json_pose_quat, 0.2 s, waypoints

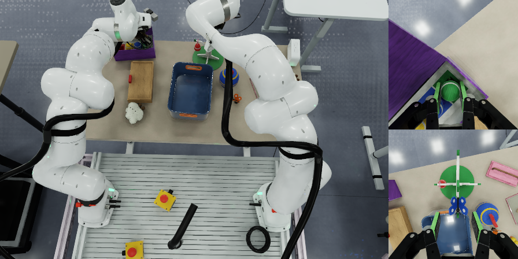R 670 -76 270, 25 -3 -97, -20 -98 -2, 61. L 751 239 61, 21 -16 -97, -61 -79 0, 36. Camera -184 -23 1149, 39 0 -92, 3 -100 2
{"right": {"position": [0.670, -0.076, 0.270], "rotation": [0.004, 0.987, -0.102, 0.127], "gripper": 0.061}, "left": {"position": [0.751, 0.239, 0.061], "rotation": [0.040, 0.938, -0.321, 0.124], "gripper": 0.036}}

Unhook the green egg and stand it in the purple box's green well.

{"right": {"position": [0.666, -0.078, 0.286], "rotation": [0.001, 0.987, -0.101, 0.129]}, "left": {"position": [0.750, 0.240, 0.062], "rotation": [0.039, 0.938, -0.320, 0.123], "gripper": 0.044}}
